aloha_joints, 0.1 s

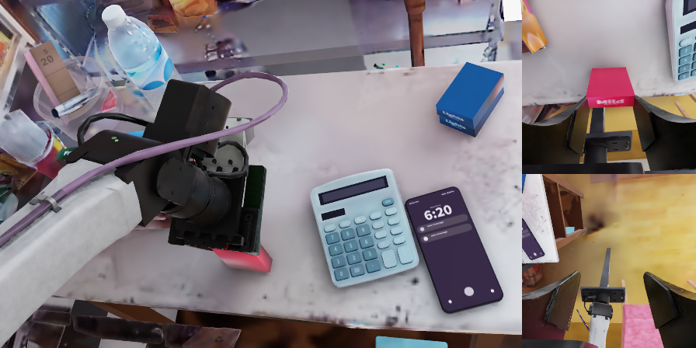R joints -12 86 109 -86 -6 -10, 280 -356 313, 46 1 -89, -1 -100 -2, 87. L joints -14 78 50 -47 -2 -10, 230 251 81, 25 -2 -97, -7 -100 1, 58. Camera 5 2 699, 44 31 -84, 14 -95 -27
[-0.253, 1.368, 0.874, -0.828, -0.039, -0.176, 0.67, -0.207, 1.508, 1.909, -1.507, -0.109, -0.168, 1.00]

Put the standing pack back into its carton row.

[-0.155, 1.298, 0.937, -0.964, -0.008, -0.047, 0.20, -0.207, 1.508, 1.909, -1.507, -0.109, -0.168, 1.00]
